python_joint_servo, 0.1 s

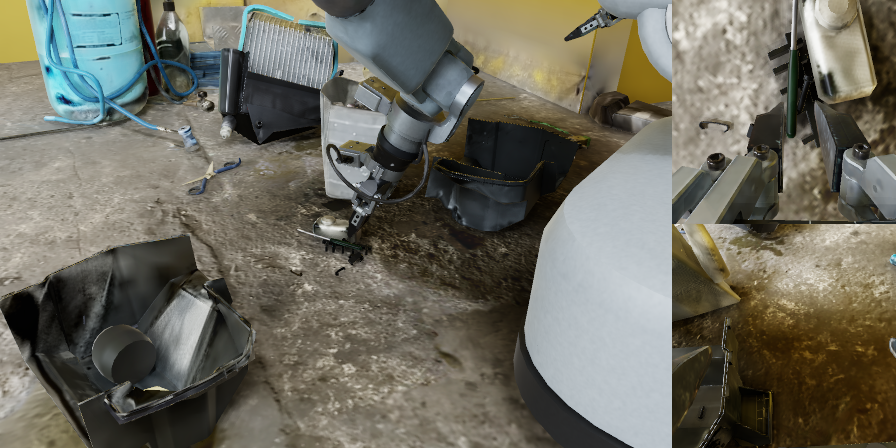R joints -129 58 68 112 39 -7 -25, 260 -460 287, 79 13 -61, 15 -99 -2, 101. L joints 16 -67 80 -85 -116 -16 -60, 375 57 45, 40 6 -91, 16 -99 0, 18. Camera -142 735 527, 55 -68 -48, -77 -64 0
right.servo_j([-2.260, 1.006, 1.186, 1.947, 0.674, -0.116, -0.441])
right.gripper.move(0.101)
left.servo_j([0.276, -1.178, 1.403, -1.481, -2.022, -0.284, -1.043])
left.gripper.move(0.018)

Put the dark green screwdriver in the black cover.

left.servo_j([0.308, -1.178, 1.391, -1.458, -1.993, -0.262, -1.031])
